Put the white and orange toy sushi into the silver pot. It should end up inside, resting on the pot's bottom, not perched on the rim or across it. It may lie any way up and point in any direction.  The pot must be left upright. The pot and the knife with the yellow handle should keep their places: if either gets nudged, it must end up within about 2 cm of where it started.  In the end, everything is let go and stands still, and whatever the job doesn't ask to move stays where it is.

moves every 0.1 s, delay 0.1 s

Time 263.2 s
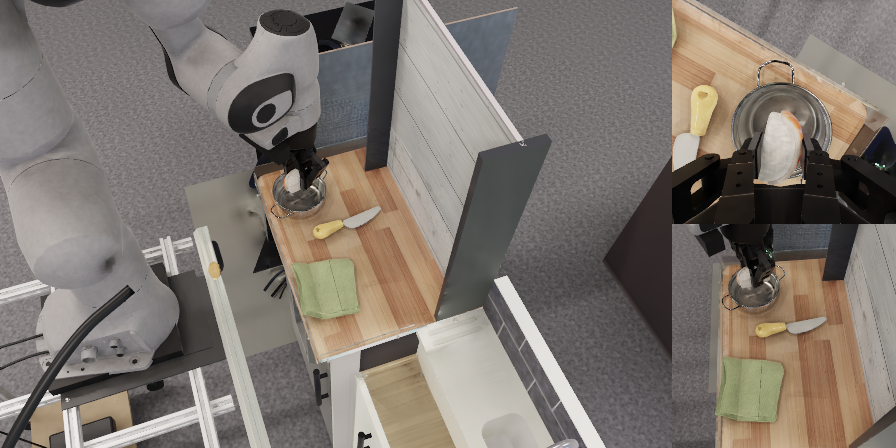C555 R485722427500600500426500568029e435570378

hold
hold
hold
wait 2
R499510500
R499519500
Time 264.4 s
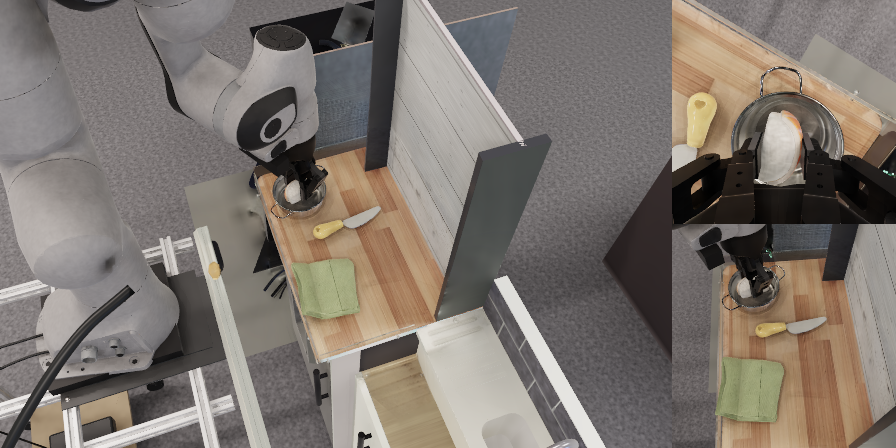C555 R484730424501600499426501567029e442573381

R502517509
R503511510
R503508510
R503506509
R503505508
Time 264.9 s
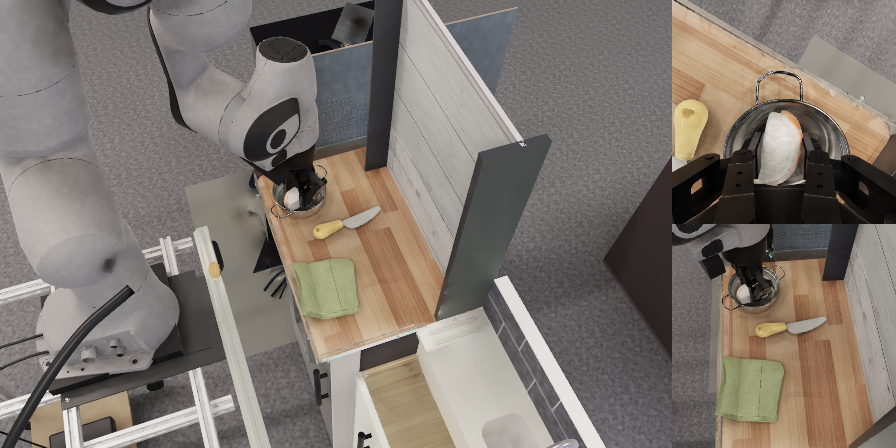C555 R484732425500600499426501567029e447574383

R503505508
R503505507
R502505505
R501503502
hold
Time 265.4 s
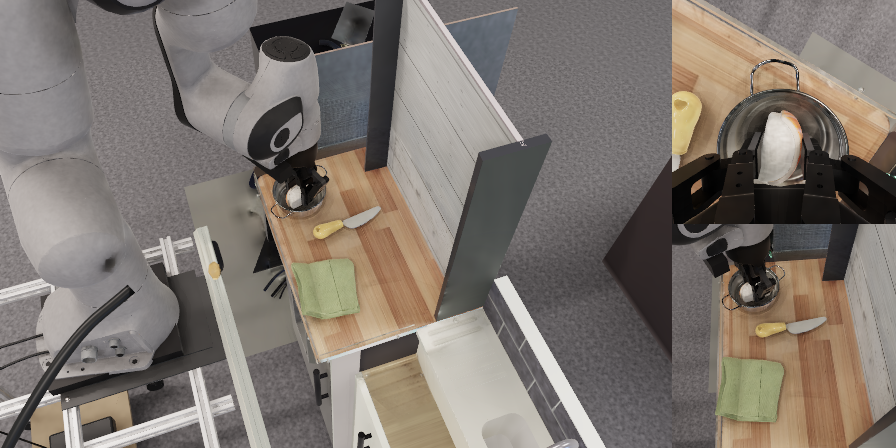C555 R485734427500600500426500568029e448575384

hold
hold
hold
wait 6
R500499499501500500514
R500499499501500500509
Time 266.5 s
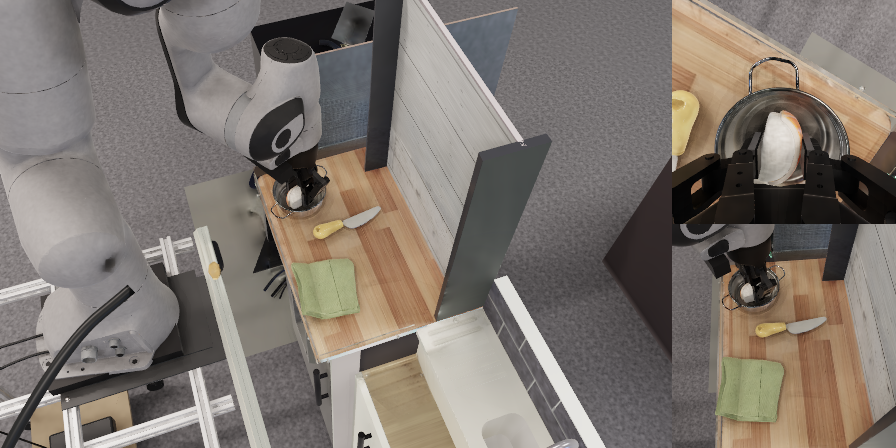C555 R485734427500600500426500568029e449575384

R500499499500500500509
R499499498
R499499498
R499499498
R499500498
R499500498
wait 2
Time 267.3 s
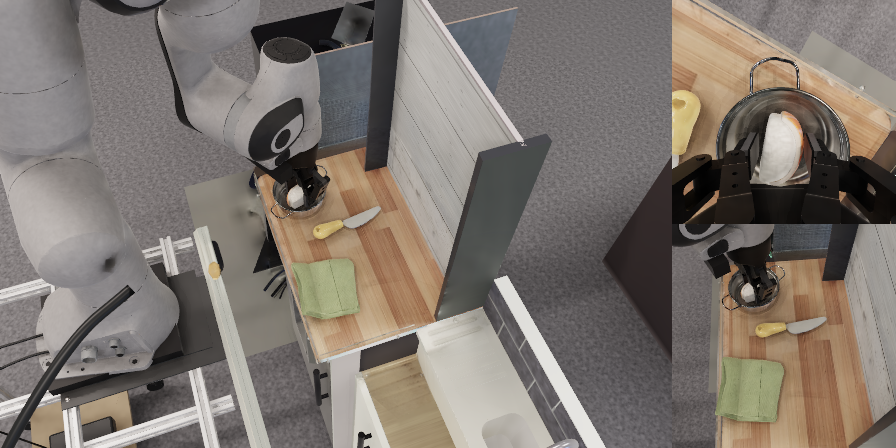C555 R485734427500600500426500568038e447575383

hold
R500489501
R499478501
R499460500
R499445498
R499440496499499499517
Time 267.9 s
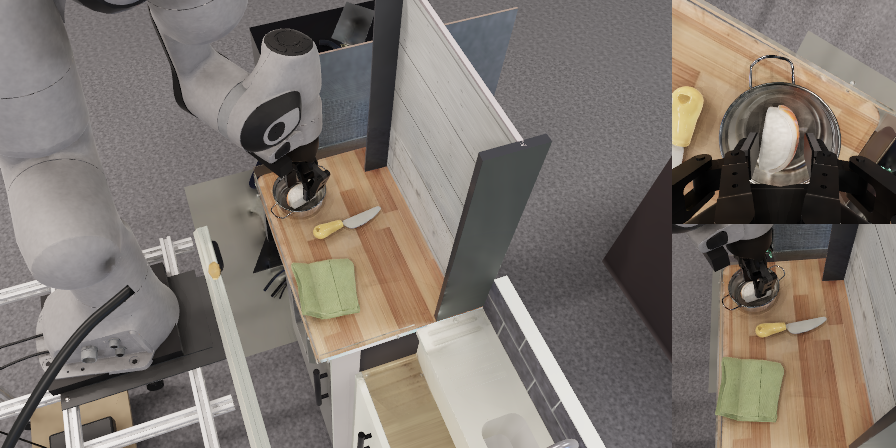C555 R485727428499600501427498568038e440572380

R499440495499499498517
R497452495499499499540
R496464496499499499536
R494479498499499500528
R493490501500499501519
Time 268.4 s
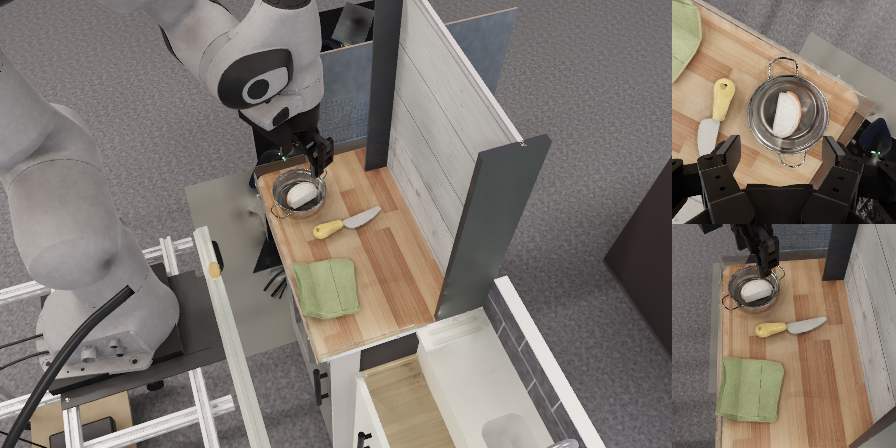C555 R487709426502600500427501568074e421568373

R492497502500499502511
R492500503
R493500504
R494499504
R496499504
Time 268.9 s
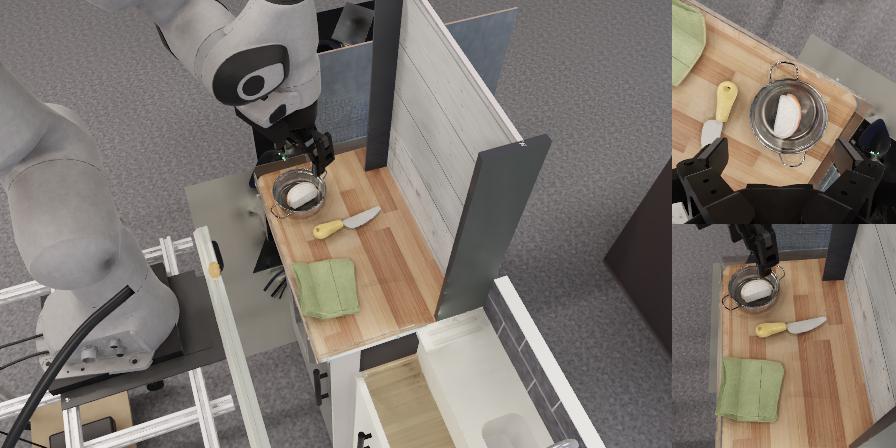C555 R486709426501600500427501568085e419568372

R498499503
R500498502
R502498501
R502498501
R502499501
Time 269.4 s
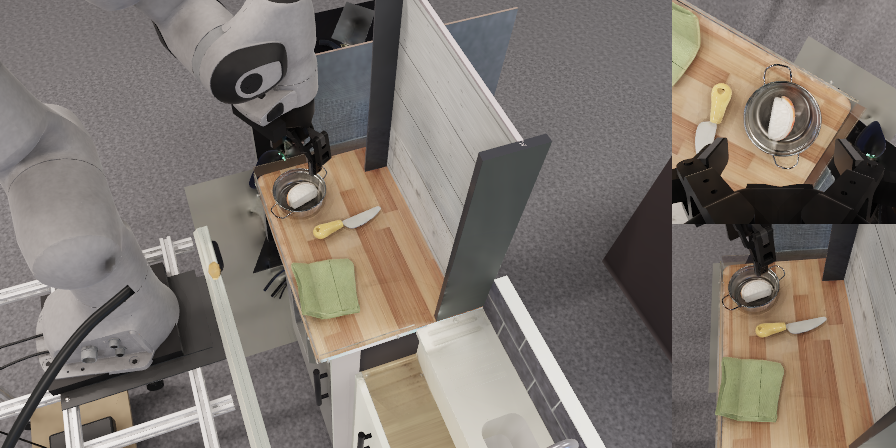C555 R485709426500600500426500568085e418568372

hold
hold
hold
hold
hold
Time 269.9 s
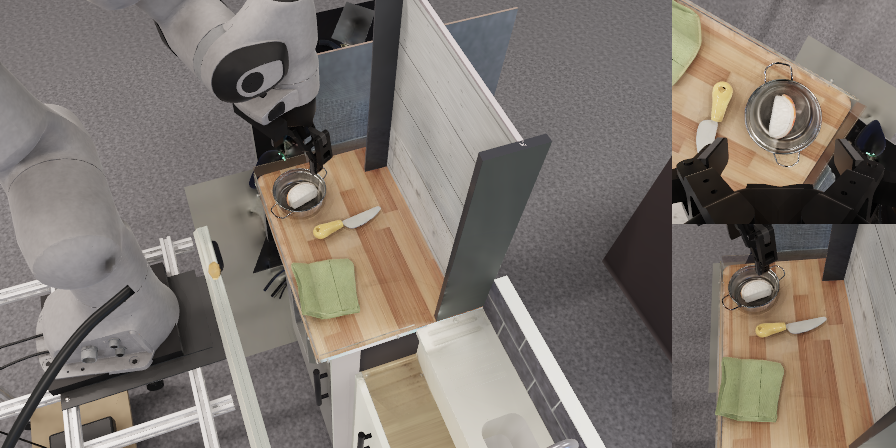C555 R485708427500600500426500568085e418568371

hold
hold
hold
hold
hold
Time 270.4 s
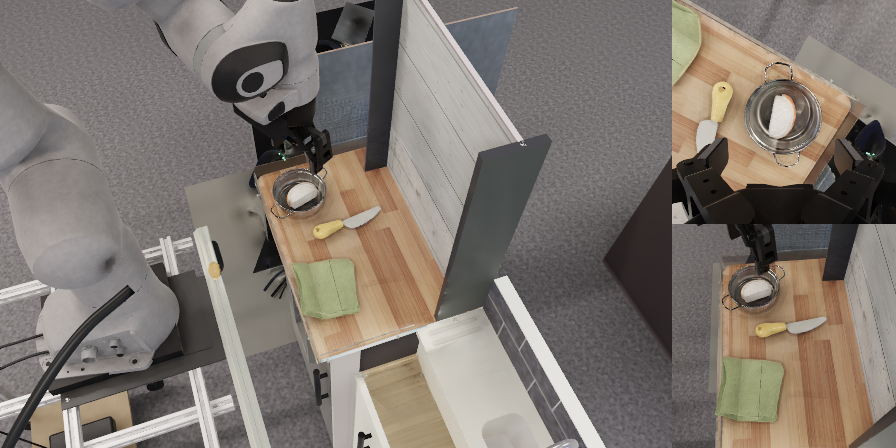C555 R485708427500600500426500568085e418568371

hold
hold
hold
hold
hold
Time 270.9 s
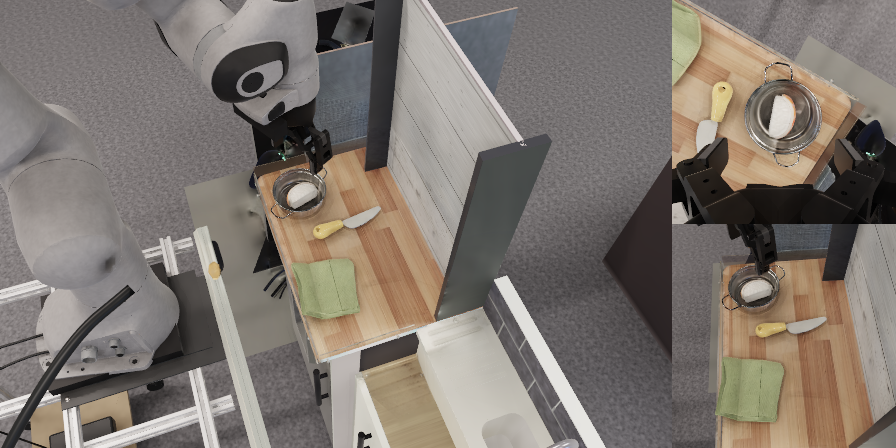C555 R485708427500600500426500568085e418568371

done
